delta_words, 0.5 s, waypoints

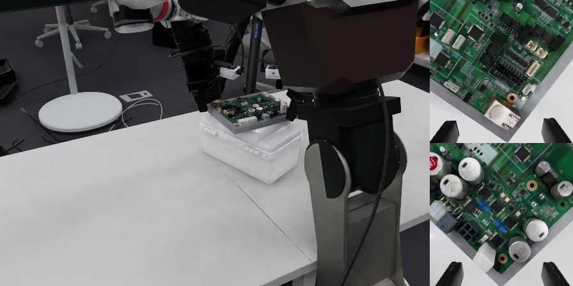R 207 530 1052, -27 96 6, 29 2 96, 77. L -14 530 1099, 25 96 -13, -41 -2 -91, 77. Camera 691, 0 52 86, 100 0 0

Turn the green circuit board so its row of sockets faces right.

R left 6 down 12 tipaway 0 close 21 L right 8 down 12 near 2 cw 1 close 22
